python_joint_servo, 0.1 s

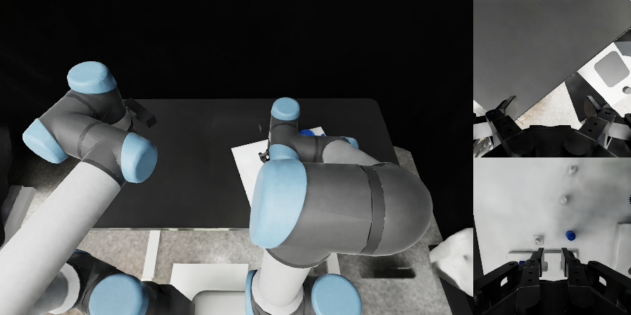R joints -185 -82 125 -134 -90 -21, 457 -159 68, 0 -1 -100, 27 -96 1, 23. L joints -204 -116 117 -89 -90 17, 326 253 288, -4 2 -100, -66 -75 1, 85. Camera -81 -32 942, 54 1 -84, 0 -100 -1
right.servo_j([-3.236, -1.423, 2.188, -2.339, -1.575, -0.369])
right.gripper.move(0.023)
left.servo_j([-3.560, -2.018, 2.043, -1.550, -1.570, 0.304])
left.gripper.move(0.085)

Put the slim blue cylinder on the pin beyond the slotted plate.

right.servo_j([-3.284, -1.363, 2.136, -2.344, -1.575, -0.416])
right.gripper.move(0.024)
